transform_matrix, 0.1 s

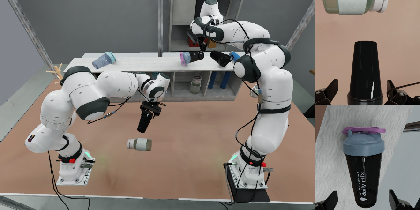R 699 -278 454, 36 1 -93, 85 41 33, 89. L 303 95 122, -8 35 -93, 20 92 33, 87. Camera -441 -3 967, 71 2 -70, 2 -100 -1
right matrix: -0.390 0.847 0.362 0.699 0.910 0.415 0.011 -0.278 -0.141 0.334 -0.932 0.454; gripper: 0.089
left matrix: -0.977 0.201 -0.076 0.303 0.162 0.922 0.353 0.095 0.141 0.332 -0.933 0.122; gripper: 0.087

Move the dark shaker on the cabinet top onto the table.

right matrix: -0.392 0.847 0.359 0.697 0.910 0.415 0.014 -0.279 -0.137 0.332 -0.933 0.454
left matrix: -0.979 0.194 -0.066 0.306 0.158 0.919 0.362 0.098 0.131 0.344 -0.930 0.119
